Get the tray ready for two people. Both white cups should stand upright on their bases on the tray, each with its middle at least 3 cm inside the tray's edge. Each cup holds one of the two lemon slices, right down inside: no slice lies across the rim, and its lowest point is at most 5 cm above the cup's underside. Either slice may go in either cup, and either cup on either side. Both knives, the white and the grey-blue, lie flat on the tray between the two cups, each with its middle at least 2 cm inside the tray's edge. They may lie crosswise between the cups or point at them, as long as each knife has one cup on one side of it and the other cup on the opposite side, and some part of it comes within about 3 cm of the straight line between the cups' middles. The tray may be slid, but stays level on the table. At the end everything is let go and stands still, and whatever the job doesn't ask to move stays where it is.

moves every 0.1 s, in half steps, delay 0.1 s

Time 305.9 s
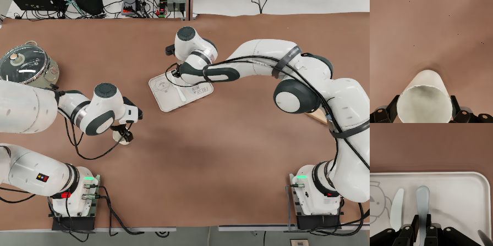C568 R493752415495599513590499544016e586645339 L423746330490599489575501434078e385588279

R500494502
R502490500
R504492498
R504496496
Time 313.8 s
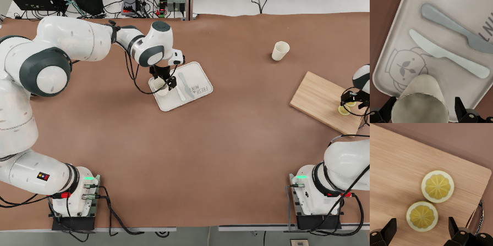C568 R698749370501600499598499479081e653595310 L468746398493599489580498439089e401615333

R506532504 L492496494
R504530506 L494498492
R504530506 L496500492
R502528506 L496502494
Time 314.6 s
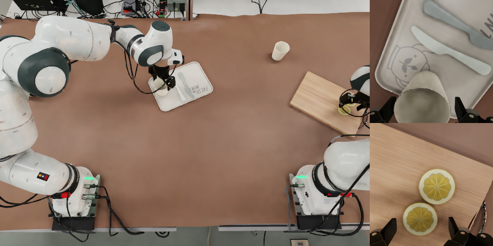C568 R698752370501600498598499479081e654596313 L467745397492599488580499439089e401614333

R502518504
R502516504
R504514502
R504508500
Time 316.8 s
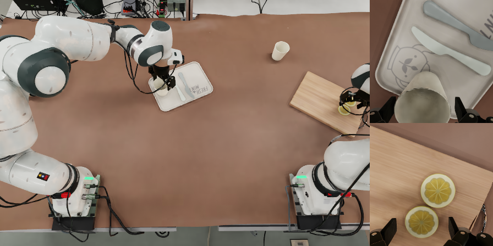C568 R698751372500600499598500478081e654596312 L467745397492599489580499439089e401614333

R498518490
R500518492
R500520494
R502520494
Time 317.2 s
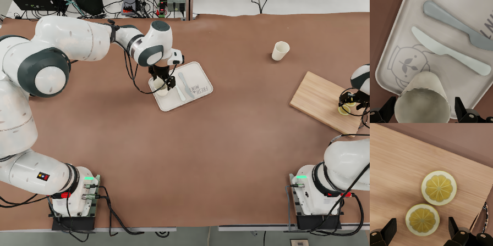C568 R697752371500600499598500478081e654596313 L467745397492599489580499439089e401614333

R502522496
R504522496
R504520498
R504520498
R504520498
R504520498
R504518498
R502514500
R502506502
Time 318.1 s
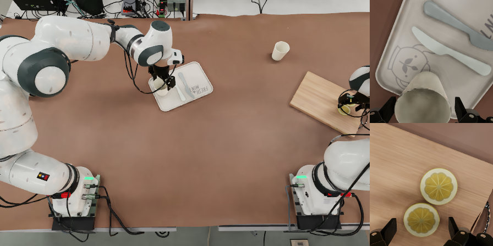C568 R697754370500600498598500478081e655597314 L467745397492599489580499440089e401614333

R502500506
R502496508
R502494506
R500496502
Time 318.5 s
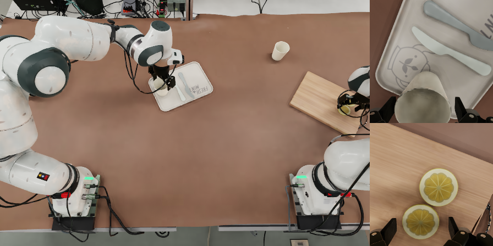C568 R698755370500600498598499479081e655597315 L467745397492599489580499440089e401614333

hold
hold
R498498496
R498498496
R498498496
R498498496
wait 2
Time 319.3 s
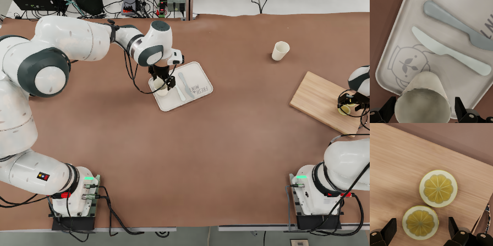C568 R698755370500600498598499479081e655597315 L467745397492599489580499440089e401614333

hold
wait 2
R500484500
R500470500498500502500
R500470500498500502460
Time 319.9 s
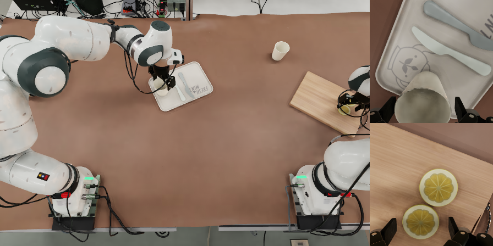C568 R698755370500600497598499478081e655597315 L467745397492599489580499440089e401614333

R500472502500500500460
R502478500502498498460
R500486498500498498460
R498490494500498498460
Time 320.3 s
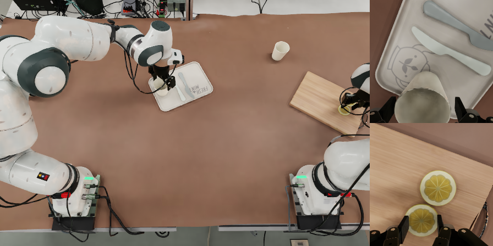C568 R698752371499600497597500478044e654596313 L467745397492599489580499439089e401614333

R498492494500498498461
R498492496500498500472
R498494496500500500488
R498494494
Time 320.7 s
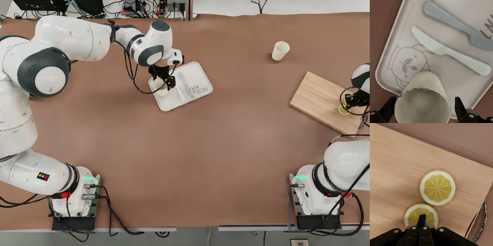C568 R698751371500600496598500478000e654596313 L467745397492599489580499439089e401614333

R498498496
hold
hold
hold
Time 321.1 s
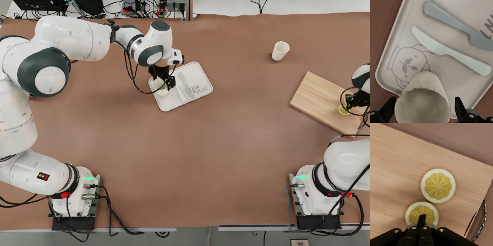C568 R697751370499600496598500478000e654596312 L467745397492599489580499439089e401614333

hold
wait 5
R502492502502498500520 L500486498
R502482502502498500520 L500472498502498502500
R502462502504498498540 L496432500
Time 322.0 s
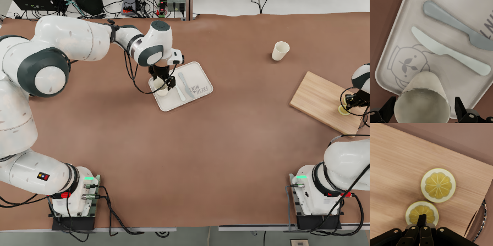C568 R697751370499600496598500478008e653596311 L467745397492599488580499440089e401614332

R502442500506498498540 L490390500
R496450496506500500540 L474344498
R490464492508500500540 L458312495
R490482490506500500533 L420314491502500502500
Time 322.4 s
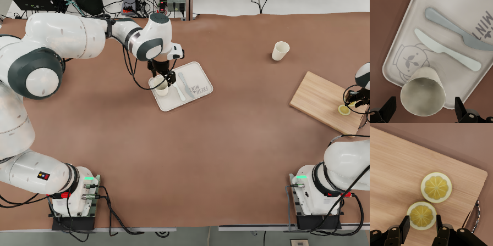C568 R698745371501600499598499479051e652594307 L467733397493599489581499441089e398609328

R492494488502500500520 L388328484502498502500
R496498492502500500507 L352366475504486502500
L327396467504476500500
L315422461506468500500
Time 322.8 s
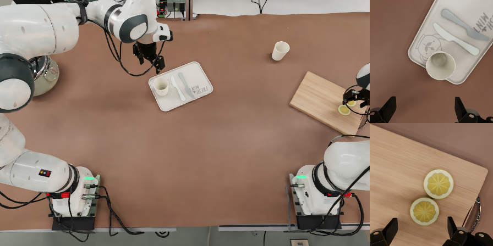C568 R697744370500600500598500479078e651593304 L454709397494599490584499445089e391598314

L307434459506464500500
L307440459510462500500
L311444461510462498500
L315452461512462498500
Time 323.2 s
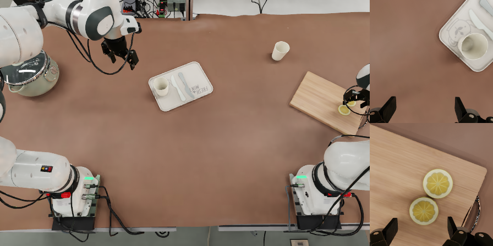C568 R697744370501600500598500478078e651593304 L427700394496599490593500463089e384591297

L315458461512462498500
L317476463514462498500
L321492463514460498500
L341516465512466496500
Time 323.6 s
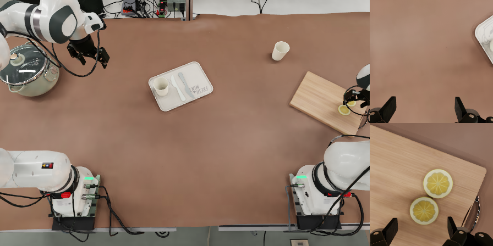C568 R697743370501600501598500478078e651593303 L398696390498600494599501485089e380588283

L361534468510470496500
L404538476508482498500
L440534483506490498500
L472516492
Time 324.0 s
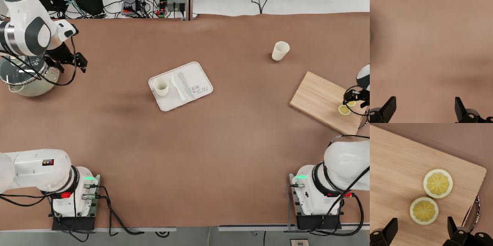C568 R697743370501600501598500478078e651593303 L378701386499600498600501500089e379588276

L490500496
L496490500
L498486502
L498486502
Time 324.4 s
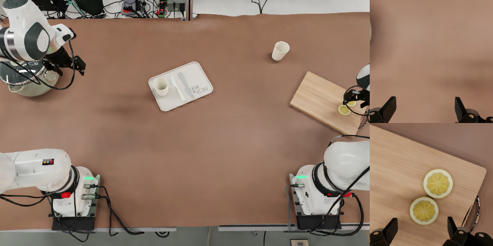C568 R697743370501600501598500479078e651593303 L375705385500600498600500503089e379588276

L498486502
L498488500
L498488500
L500492498
L502496498
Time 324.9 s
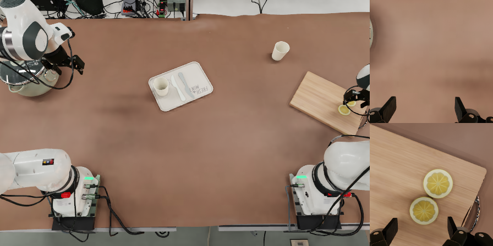C568 R697743370501600501598500479078e651593303 L374703386500600500600500502089e379588276

L504500496
L504504496
L502504494
L500504496
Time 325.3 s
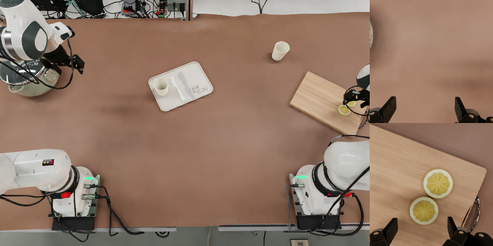C568 R697743370501600501598500479078e651593303 L375703386500600500600500501089e378588275

hold
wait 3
R502518502
R502530504
R502538504
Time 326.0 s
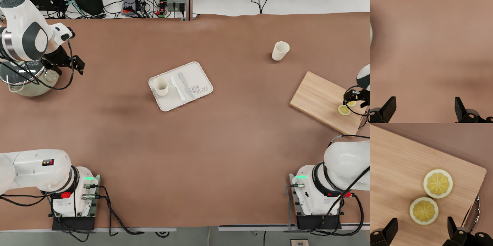C568 R697744370501600501598500479078e651593304 L375703385500600500600500501089e378588275

R502544504
R500544502
R500540504
R500532506
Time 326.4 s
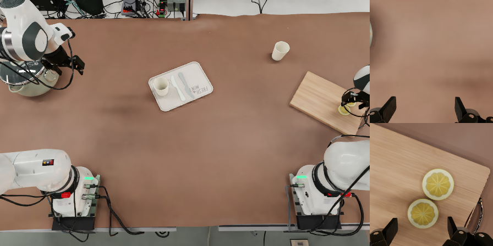C568 R697748369501600501598500479078e652594307 L375703385500600500600500501089e378588275

R500528508
R500524508
R500522508
R500522508
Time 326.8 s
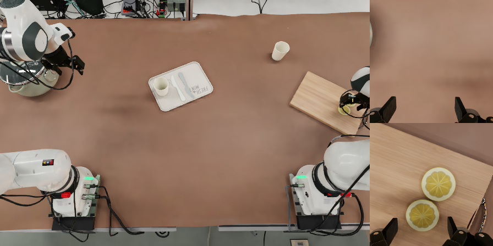C568 R697750369501600501598499479078e653595310 L375703385500600500600500501089e378588275

R502520508
R502520508
R502516508
R502514510
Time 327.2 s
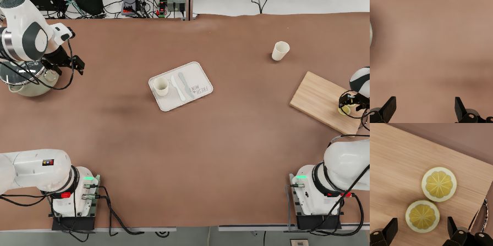C568 R697752369501600501598499479078e653595311 L375703385500600500600500501089e378588275

R502512510
R502512510
R504512508
R504510504
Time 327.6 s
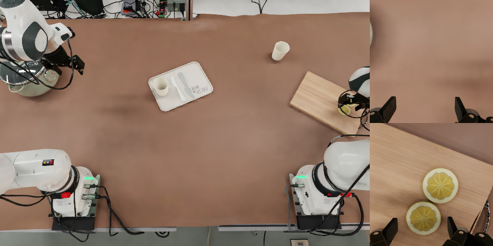C568 R697752370501600501598500479078e653596312 L375703385500600500600500501089e378588275

R506506500
R504502498
hold
R500496500
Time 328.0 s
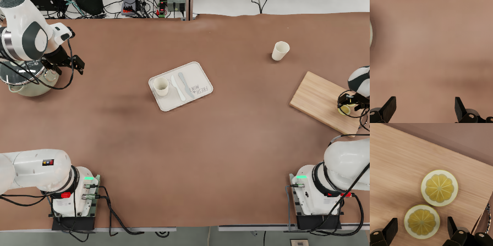C568 R697754370501600501598500479078e654597314 L375703385500600500600500502089e378588275

R498494500
R496496500
R496496500
R498496500
R498496498
R498496498
R498496498
R498496498500500500460
R498496498500500500460
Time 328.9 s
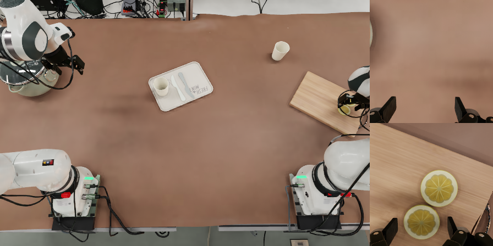C568 R697754370501600501598500479077e654597314 L375703385500600500600500502089e378588275

R498496498500500500460
R498496498500500500460
R498496498500500500460
R498496498500500500464
